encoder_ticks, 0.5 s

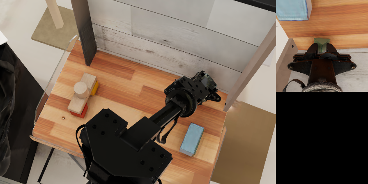R joints -17 29 15 18 23 -29, 390 -118 26, 41 -4 -91, 8 100 -1, 23. Camera 69 -92 782, 34 12 -93, 34 -94 0
1852,2375,2219,2255,2315,1717,23

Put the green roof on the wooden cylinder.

1857,2338,2279,2208,2327,1766,21
